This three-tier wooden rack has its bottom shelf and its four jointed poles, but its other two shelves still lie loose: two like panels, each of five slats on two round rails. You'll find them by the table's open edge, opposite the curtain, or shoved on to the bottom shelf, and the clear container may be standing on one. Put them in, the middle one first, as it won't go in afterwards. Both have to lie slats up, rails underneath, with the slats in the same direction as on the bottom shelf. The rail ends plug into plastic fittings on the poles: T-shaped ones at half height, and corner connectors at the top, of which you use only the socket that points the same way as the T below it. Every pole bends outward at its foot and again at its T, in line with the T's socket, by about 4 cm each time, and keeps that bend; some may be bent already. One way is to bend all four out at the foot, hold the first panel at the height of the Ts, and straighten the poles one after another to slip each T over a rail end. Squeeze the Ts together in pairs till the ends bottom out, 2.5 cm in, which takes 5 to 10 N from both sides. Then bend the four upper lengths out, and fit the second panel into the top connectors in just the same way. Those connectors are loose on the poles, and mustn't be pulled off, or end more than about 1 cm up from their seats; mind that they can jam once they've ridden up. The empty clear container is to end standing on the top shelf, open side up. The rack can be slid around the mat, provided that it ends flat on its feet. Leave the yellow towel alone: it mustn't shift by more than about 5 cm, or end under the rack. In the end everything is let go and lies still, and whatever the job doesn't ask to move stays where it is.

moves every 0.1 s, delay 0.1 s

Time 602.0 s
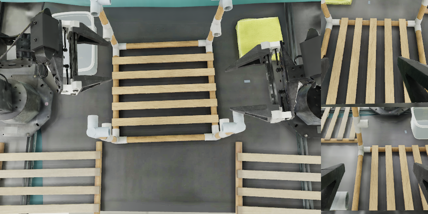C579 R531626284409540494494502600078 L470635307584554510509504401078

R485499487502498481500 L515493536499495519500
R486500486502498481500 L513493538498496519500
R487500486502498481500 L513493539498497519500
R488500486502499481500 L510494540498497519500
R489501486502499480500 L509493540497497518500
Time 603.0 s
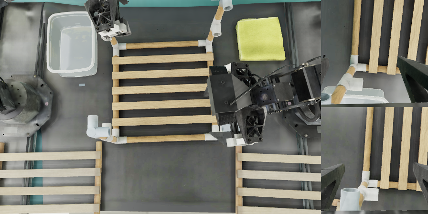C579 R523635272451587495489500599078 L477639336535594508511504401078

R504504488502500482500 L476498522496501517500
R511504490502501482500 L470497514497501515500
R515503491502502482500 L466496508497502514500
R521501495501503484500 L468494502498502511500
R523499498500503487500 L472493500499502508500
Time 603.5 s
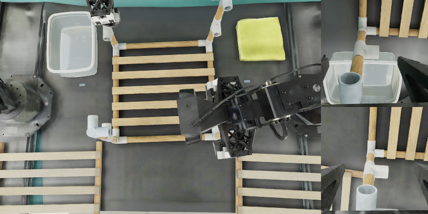C579 R528641268484599499490499600078 L465643342505600501505500400078

R519496501500503491500 L479492500500501504500
R516494501500503494500 L484492500500501502500
R514493502500502496500 L487490500
R512493501499502497500 L489490500
R511493502 L491490500501499499500
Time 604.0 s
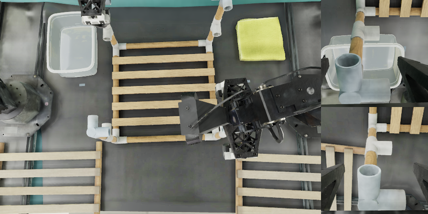C579 R535642268497600500493500600078 L460643341499600499502499400078

R511493502499502499500 L491490501
R509493503 L492490500
R509494503500502499500 L493490500
R510494503500502499500 L494490501
R510493503 L495490501
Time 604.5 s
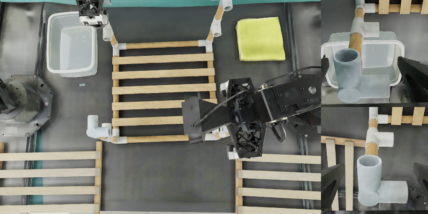C579 R538643268500600500494500600078 L459644341498600499502499400078

R508493503 L495490501
R505494502 L495490501
R504494502 L496492501
R503493502 L497496500
R503493502
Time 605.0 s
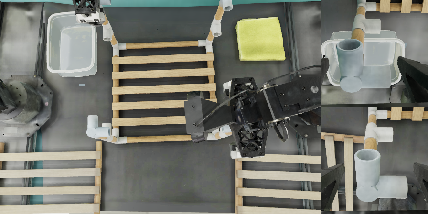C579 R539643268501600500495500600078 L458641342499600500503500400078

R503493501
R502495501
R502498501
hold
hold
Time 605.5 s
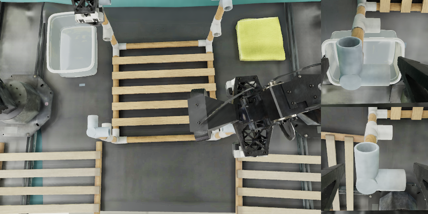C579 R540641269500600499495501600078 L458641341500600500503500400078

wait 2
R499500502 L500500499
R499500504 L501500497
R499500509 L502501492
R498500513 L503500488
R502500516500499500500 L504500482500499500500
R506500516500497500500 L505500478500497500500
R513500516500493500500 L504501474499494500500
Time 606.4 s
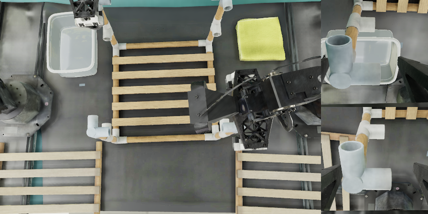C579 R540641273500600499494501600078 L458641337500600500507500400078

R517500517500490500500 L503500471499491500500
R519500518500489500500 L502501469499490500500
R517500518501489500500 L503500467499491500500
R513501514501492499500 L504500470499494500500
R510502512500493499500 L504501474499496499500
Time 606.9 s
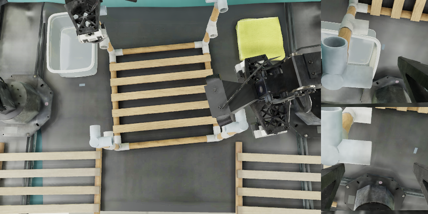C579 R548640280499600499478501597078 L457641328499600501525501403078

R508502510500494499500 L504501477499497499500
R507501509500495499500 L504501479499497500500
R506502507500495499500 L504501480499498500500
R505502507500495499500 L504501482499498500500
R503502505 L504501485
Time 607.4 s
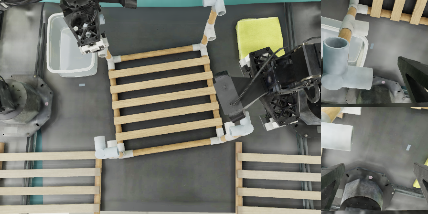C579 R551640283499600499469501595078 L456641323500600501533501405078

R502502505500498499500 L504501486499500500500
R503502505500497499500 L504501484499499500500
R502502505500497499500 L504501484
R501501504 L504502486
R501502502 L504502489
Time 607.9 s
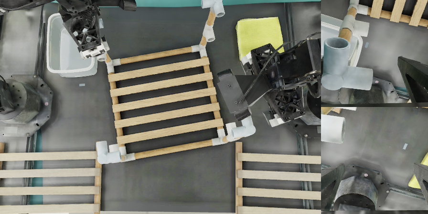C579 R552640284499600499466501594078 L456641321500600501536501407078

R500502501 L504502490
R499502501 L505502490
R499502501 L505502491
R499502501 L504502493
R499502501 L503502496
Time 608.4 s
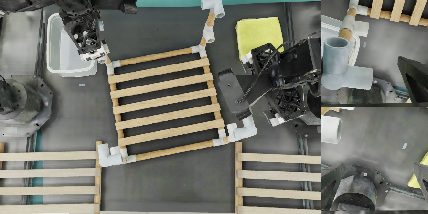C579 R553640285500600499466501594078 L457641319501600501535500406078

L502502498
L502502499
L501501498
L501501498
L501501499
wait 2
R501500494500501501500 L500501501
R502500489500503501500 L499501502500502500500
R505500475500506500500 L497501505500505500493
